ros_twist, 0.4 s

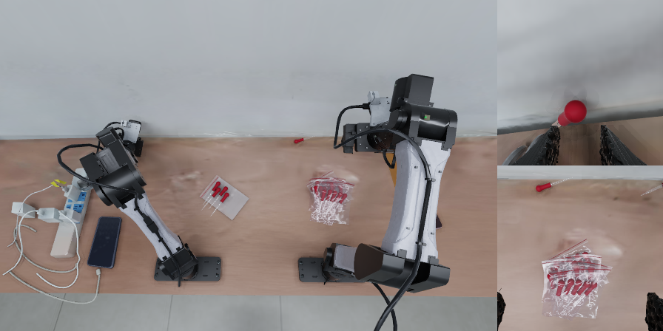R 274 -259 301, 46 2 -89, 1 -100 -2, 94. L 475 494 30, 83 21 -52, -1 -92 -39, 30. Camera -105 28 859, 48 1 -88, 1 -100 -1

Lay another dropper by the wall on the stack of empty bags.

right_twist: {linear: {x: 0.000, y: 0.000, z: 0.000}, angular: {x: 0.00, y: 0.00, z: 0.00}}
right_gripper: {position: 0.094}
left_twist: {linear: {x: -0.001, y: 0.004, z: -0.003}, angular: {x: 0.01, y: 0.00, z: 0.00}}
left_gripper: {position: 0.030}
